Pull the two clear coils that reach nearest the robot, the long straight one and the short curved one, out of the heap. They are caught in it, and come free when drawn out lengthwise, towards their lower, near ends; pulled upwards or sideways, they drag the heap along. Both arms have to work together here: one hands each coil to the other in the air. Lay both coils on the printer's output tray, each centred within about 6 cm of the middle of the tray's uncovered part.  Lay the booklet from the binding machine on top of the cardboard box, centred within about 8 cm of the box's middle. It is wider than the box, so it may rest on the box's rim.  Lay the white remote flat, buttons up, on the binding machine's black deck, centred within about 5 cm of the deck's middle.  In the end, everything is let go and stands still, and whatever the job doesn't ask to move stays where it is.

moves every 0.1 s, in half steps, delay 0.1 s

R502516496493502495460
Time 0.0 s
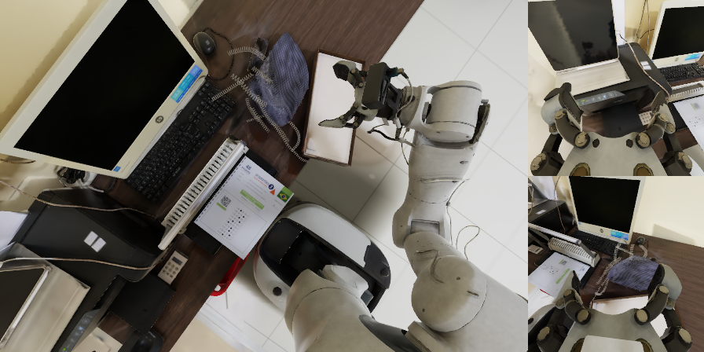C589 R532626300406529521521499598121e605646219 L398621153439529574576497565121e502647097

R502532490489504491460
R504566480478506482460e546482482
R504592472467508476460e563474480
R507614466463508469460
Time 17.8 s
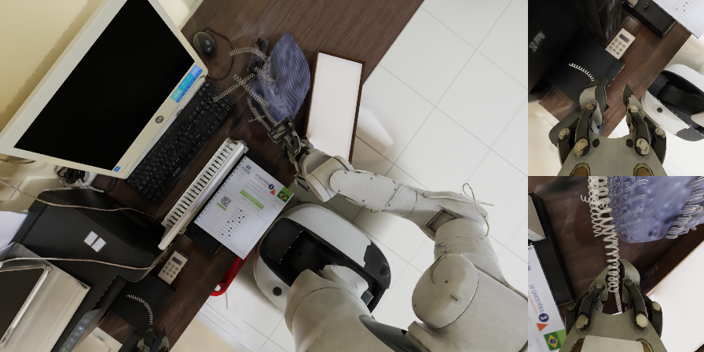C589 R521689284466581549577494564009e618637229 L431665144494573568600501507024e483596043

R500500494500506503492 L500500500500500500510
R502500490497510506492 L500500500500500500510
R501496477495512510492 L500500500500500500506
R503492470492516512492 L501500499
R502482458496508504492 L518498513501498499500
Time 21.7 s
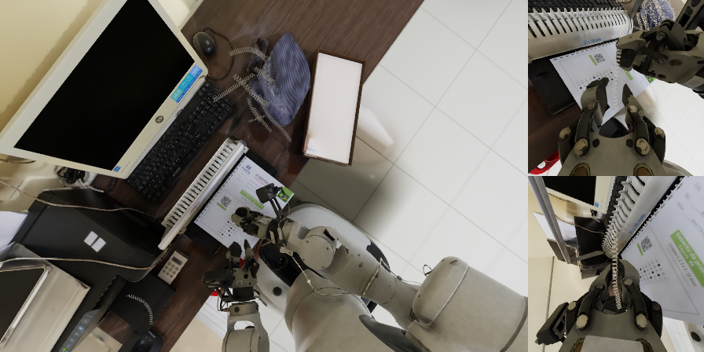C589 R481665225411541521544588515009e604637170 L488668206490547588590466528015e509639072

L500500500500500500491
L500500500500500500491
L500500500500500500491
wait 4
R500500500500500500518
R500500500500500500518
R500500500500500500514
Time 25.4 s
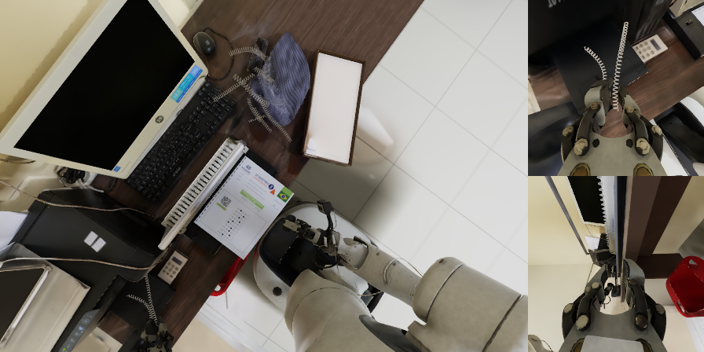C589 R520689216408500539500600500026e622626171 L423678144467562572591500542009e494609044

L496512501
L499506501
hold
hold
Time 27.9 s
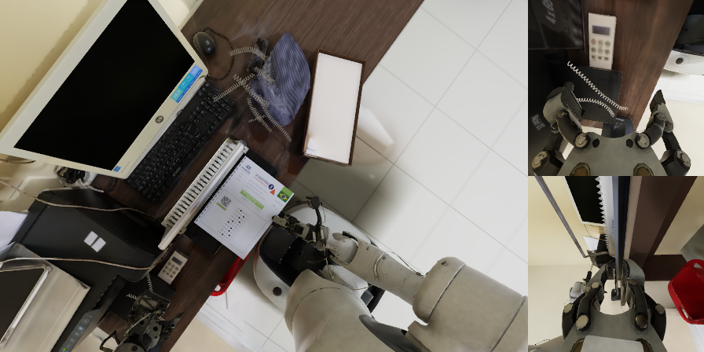C589 R511689220408500538500600500026e619631174 L431674159508597523587504451116e458613072

L510518546483526505500
L514536542490512501500
L518542543
Re508502512 L515536527e489498524
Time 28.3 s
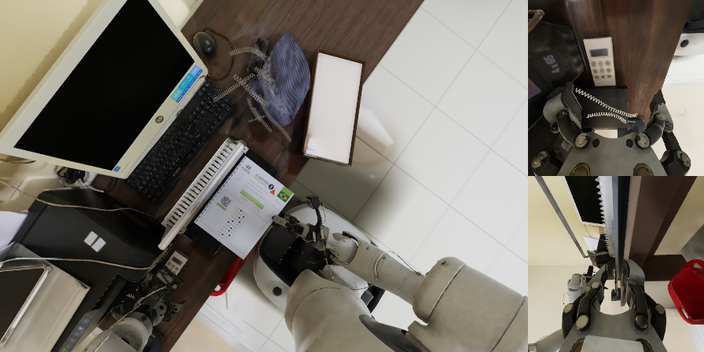C589 R511689220408500539500600500026e619631175 L433678168508599511579501438116e451614086

Re508502512 L513526517e485482514
L497510503
hold
hold
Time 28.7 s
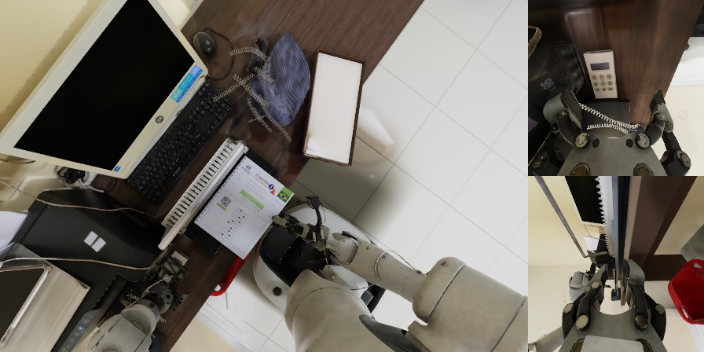C589 R511689220408500538500600500026e620631176 L435683172509599511578500438116e450613089

hold
R500500500500500500475 L500504500
R500500500500500500475 L500508500
R500500500500500500486 L504518502
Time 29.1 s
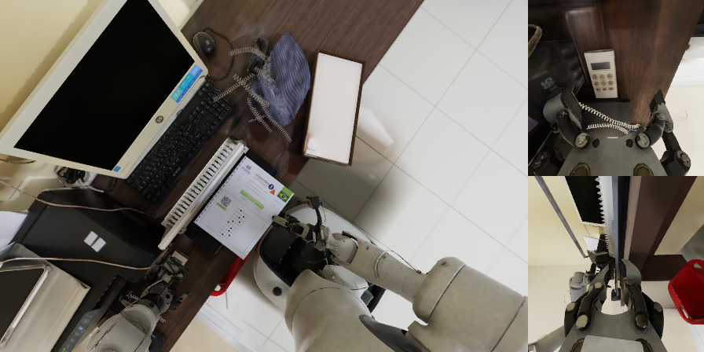C589 R511689220408500539500600500008e620631176 L435683172508599511579500438116e450613090

L507528502e490484504
R503496497 L508534503e487480507
R506492495 L499532499
R513480493 L500530500
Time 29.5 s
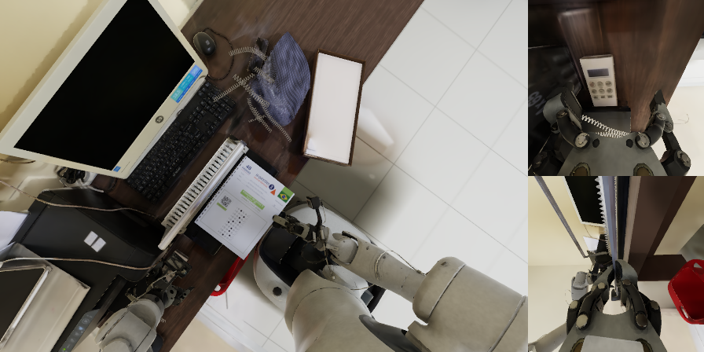C589 R511689220408500539500600500002e621630176 L436688173509599511579500438116e448611090

R519470494 L506530503
R526460495 L508524500e493492507
R528458498 L507516502e490484507
R521466499 L497504497
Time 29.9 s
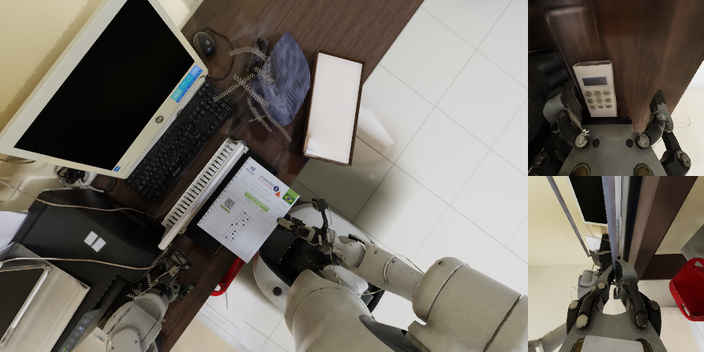C589 R515683219408500539500600500002e625626175 L437693173509599512579500438116e448612092

R516476499 L497500497
R507486499e514490509
R503492500e510496510
R499496499
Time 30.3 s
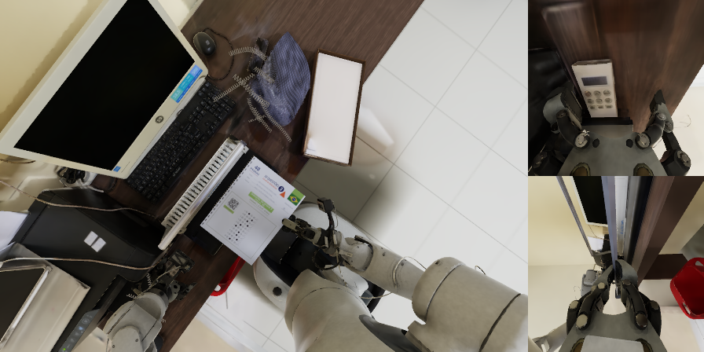C589 R518679219408501539501600500002e628622175 L436694173509599511579500438116e448611092

R499496499
hold
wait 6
R513488502 L500500500500500500460
R523476504500502500499 L500500500500500500460
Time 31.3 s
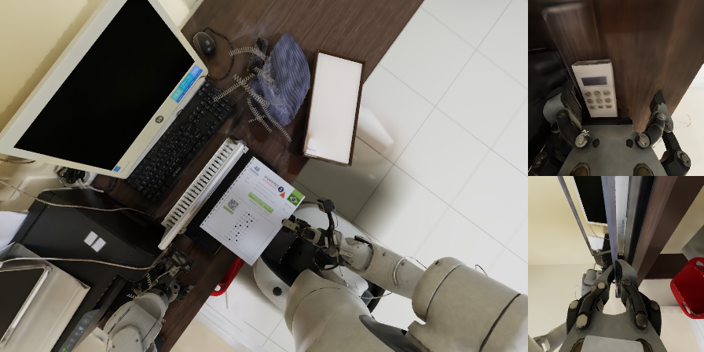C589 R518678219408500539500600500002e629621175 L436694173509599511579500438111e448611092

R548454507500504500499 L500502500500500500460
R568436511500506500499 L501502499500500500460
R581436526500506497499 L501502499500500500460e490482504
R583444537500504497499 L500502500500500500460e487478504
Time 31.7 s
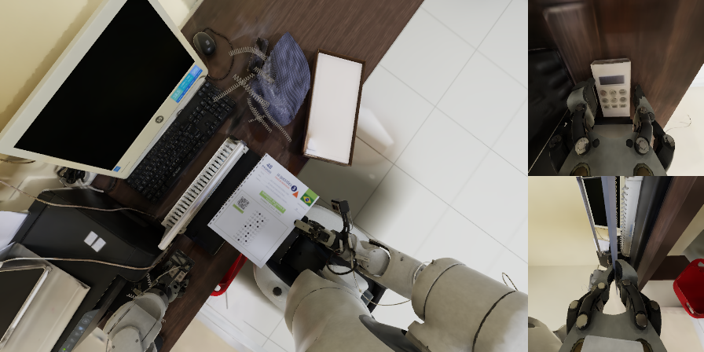C589 R528668221409499542499600500002e636611176 L436694173509599511579500439058e447610092

R585468563 L499500499500502500460
R585488582 L500500500500500500460
R581500597e535470579 L507500505500500500460
R581506599e525474575 L514500509
